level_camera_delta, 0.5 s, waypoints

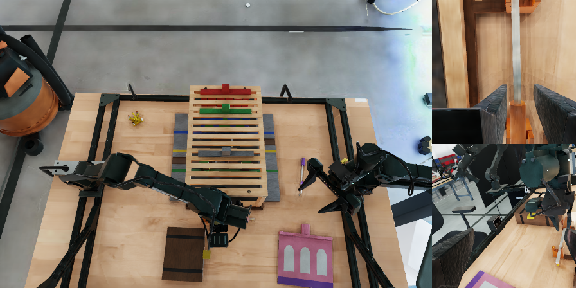R 272 831 203, -85 10 -52, -48 29 83, 80. L 16 1008 176, 15 99 1, 0 1 -100, 22. Camera 1047, 0 91 41, 100 0 0

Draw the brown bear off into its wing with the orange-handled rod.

R500500500500500500500 L475515503499500457497
